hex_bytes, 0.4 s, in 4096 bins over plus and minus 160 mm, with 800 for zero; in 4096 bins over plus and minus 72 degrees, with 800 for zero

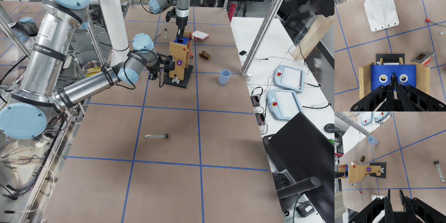R -54 662 727, 13 89 43, -24 45 -86, 31. L 92 695 1098, 0 100 0, 31 0 95, 7. Camera 1008, 0 82 58, 100 0 0

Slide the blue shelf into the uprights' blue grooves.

800800800800800800A727FD7FC8018017FC801C9B
